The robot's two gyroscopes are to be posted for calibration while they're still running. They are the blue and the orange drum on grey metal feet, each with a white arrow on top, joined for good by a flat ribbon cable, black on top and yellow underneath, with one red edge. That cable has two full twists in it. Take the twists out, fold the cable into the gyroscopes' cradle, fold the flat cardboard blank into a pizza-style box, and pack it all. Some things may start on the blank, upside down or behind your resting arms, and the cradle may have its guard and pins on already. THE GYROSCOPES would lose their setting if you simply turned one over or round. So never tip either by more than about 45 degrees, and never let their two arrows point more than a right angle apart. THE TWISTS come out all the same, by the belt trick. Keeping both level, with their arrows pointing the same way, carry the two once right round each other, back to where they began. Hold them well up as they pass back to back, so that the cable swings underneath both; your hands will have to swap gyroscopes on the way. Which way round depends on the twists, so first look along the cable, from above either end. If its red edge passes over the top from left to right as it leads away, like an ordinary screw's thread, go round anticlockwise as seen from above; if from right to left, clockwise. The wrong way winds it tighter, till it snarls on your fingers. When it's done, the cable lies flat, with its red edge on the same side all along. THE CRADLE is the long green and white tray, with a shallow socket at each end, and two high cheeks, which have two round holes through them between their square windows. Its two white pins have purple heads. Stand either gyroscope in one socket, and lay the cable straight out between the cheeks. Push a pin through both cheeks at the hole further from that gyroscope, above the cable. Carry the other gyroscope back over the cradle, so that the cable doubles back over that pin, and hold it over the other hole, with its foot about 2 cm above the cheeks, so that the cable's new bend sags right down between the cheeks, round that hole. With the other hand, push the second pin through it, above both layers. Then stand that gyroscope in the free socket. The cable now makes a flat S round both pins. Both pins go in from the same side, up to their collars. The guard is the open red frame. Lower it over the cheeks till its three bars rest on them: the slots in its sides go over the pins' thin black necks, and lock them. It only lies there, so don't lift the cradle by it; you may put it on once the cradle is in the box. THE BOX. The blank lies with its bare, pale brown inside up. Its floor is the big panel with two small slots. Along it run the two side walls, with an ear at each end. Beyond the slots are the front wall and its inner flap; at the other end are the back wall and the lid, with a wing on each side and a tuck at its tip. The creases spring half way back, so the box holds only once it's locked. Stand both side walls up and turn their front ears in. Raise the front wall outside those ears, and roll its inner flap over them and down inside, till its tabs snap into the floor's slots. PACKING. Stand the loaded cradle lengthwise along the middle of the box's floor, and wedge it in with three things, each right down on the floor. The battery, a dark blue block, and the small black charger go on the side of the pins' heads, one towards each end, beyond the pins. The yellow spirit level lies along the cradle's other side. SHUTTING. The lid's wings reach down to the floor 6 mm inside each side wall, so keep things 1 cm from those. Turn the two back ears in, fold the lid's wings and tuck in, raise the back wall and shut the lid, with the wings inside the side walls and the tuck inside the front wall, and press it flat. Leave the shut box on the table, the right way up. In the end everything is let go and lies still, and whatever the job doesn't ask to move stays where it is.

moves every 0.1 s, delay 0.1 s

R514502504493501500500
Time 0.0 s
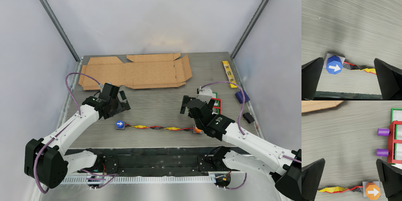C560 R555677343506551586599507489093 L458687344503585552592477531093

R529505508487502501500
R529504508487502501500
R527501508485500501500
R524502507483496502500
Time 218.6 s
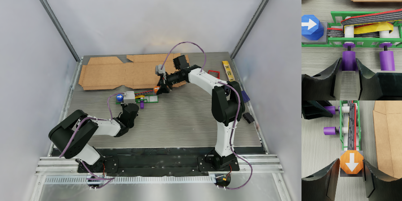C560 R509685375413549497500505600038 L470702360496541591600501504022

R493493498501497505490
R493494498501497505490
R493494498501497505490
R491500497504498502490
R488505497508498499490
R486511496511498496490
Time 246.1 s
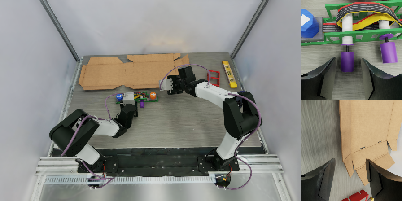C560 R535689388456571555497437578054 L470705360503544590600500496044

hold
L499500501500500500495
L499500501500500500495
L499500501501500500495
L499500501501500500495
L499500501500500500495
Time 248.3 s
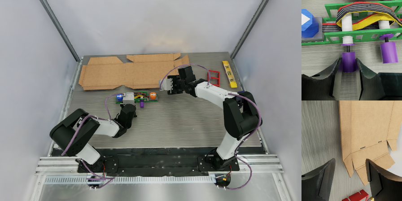C560 R535689388456571555497437578054 L470705360503543590600500497023

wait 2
L500499500498500500500
L501499499496500500500
L501498499494500500500
L501498499493500500500
L502497500492499499500
L502497501492499498500
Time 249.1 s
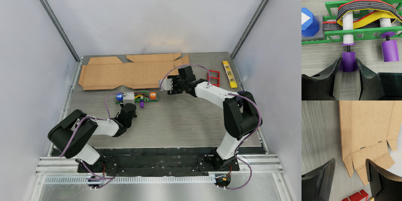C560 R535689388456571555497437578054 L469705359502547588600502496023

L503496501492499497500
L503495501492499497500
L503494501492499497500
L503494501492499497500
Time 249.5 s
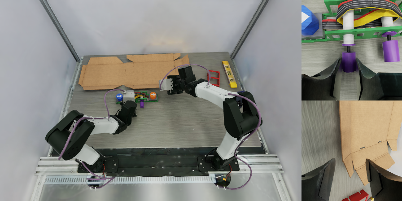C560 R535689388456571555497437578054 L469706359502554584600502497022

L503494501492499497500
L503494501492499497500
L502493501492499497500
L502492501493499497500
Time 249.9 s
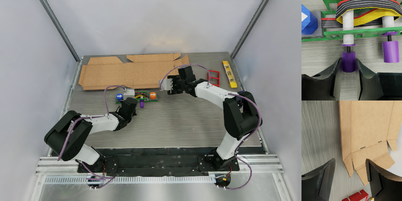C560 R535689388456571555497437578054 L469706359501560580600502497022

L502491501493499497500
L503491501493499497500
L503491501495499497508
L503492501497499496500
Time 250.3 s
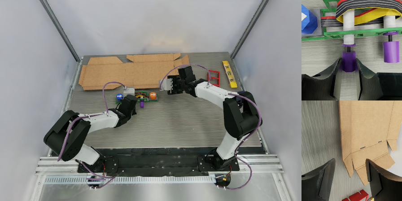C560 R535689388456571555497437578054 L469705359501565576600502497022

L503492501499499496500
L503492502499499497500
L503492502499499497500
L503492503500499497500
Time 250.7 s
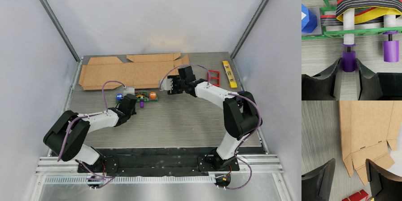C560 R535689388456571555497437578054 L469705359502566575600501497022

L503492503500499497500
L503492503500499497500
L503492503500499497500
L503492503500499497500
L503492503500499497500
L503492503500499497500
L503492503500499497500
